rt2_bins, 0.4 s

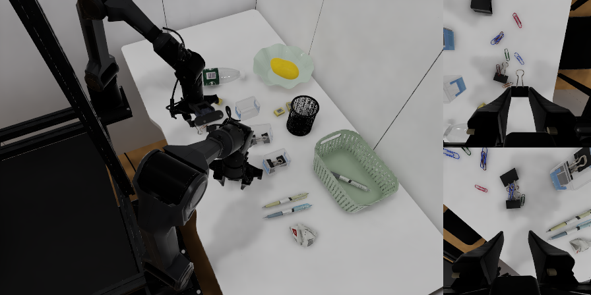R 228 -145 72, 0 0 -100, 81 -58 0, 47. L 214 94 65, 0 1 -100, -100 3 0, 32. Camera 38 -514 883, 21 50 -84, 92 -40 -1

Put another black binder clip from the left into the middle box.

0 128 128 128 128 128 128 134 129 128 128 128 128 128 203
